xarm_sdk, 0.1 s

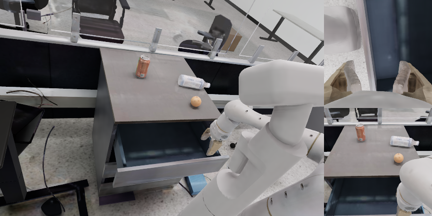R 279 -111 -28, 5 9 -100, 99 -11 4, 75. Camera -208 510 700, 65 -41 -64, -29 -91 29
arm.set_servo_cartesian([279.2, -111.1, -28.3, 177.9, -5.3, 84.0])
arm.set_gripper_position(359)

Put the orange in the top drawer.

arm.set_servo_cartesian([287.0, -113.8, -16.3, 177.6, -6.7, 82.0])
arm.set_gripper_position(375)
